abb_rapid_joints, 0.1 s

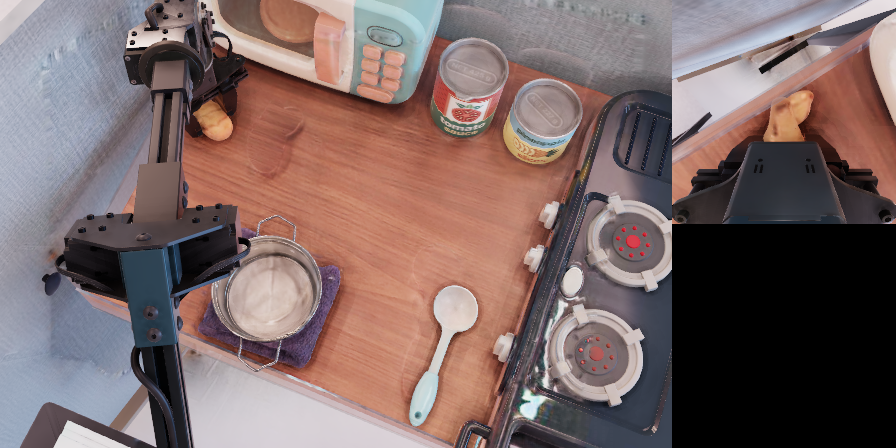R joints 28 48 -28 0 68 -32, 400 208 17, 0 0 -100, 85 -52 0, 30. Camera 63 -71 767, 34 14 -93, 38 -92 0
MoveAbsJ [27.9,47.6,-28.1,0.0,68.1,-31.6], vmax, fine, tool0;
g_MoveTo 29.7;

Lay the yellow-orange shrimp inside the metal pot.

MoveAbsJ [27.9,43.8,-29.5,-0.2,73.5,-31.3], vmax, fine, tool0;
g_MoveTo 0.0;
